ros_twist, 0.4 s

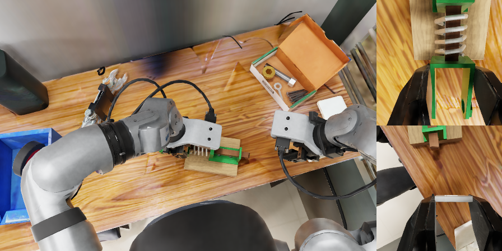R 180 -213 97, 14 32 -94, 86 -51 -4, 31. L 251 -23 50, -10 -21 -97, -91 42 0, 38. Camera 87 15 698, 30 -8 -95, -27 -96 0

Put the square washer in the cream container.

right_twist: {linear: {x: -0.001, y: -0.058, z: 0.002}, angular: {x: -0.17, y: 0.11, z: -0.12}}
right_gripper: {position: 0.024}
left_twist: {linear: {x: 0.000, y: 0.000, z: 0.000}, angular: {x: 0.00, y: 0.00, z: 0.00}}
left_gripper: {position: 0.000}
